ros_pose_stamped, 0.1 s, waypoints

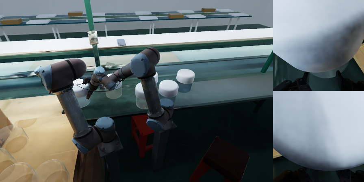R 439 264 129, 30 36 -88, 84 -53 7, 61. L 527 413 132, -7 -50 -86, -82 52 -24, 60. Camera -662 319 969, 72 -33 -61, -41 -91 0
right_pose: {position: {x: 0.4389, y: 0.2644, z: 0.1287}, orientation: {x: -0.845, y: -0.477, z: -0.225, w: 0.086}}
right_gripper: {position: 0.0606}
left_pose: {position: {x: 0.5272, y: 0.4131, z: 0.1324}, orientation: {x: 0.440, y: -0.858, z: 0.217, w: 0.150}}
left_gripper: {position: 0.0599}

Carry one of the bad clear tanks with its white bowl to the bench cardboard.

right_pose: {position: {x: 0.4534, y: 0.2841, z: 0.1317}, orientation: {x: -0.845, y: -0.476, z: -0.229, w: 0.087}}
right_gripper: {position: 0.0596}
left_pose: {position: {x: 0.5345, y: 0.4340, z: 0.1294}, orientation: {x: 0.441, y: -0.857, z: 0.216, w: 0.155}}
left_gripper: {position: 0.0596}
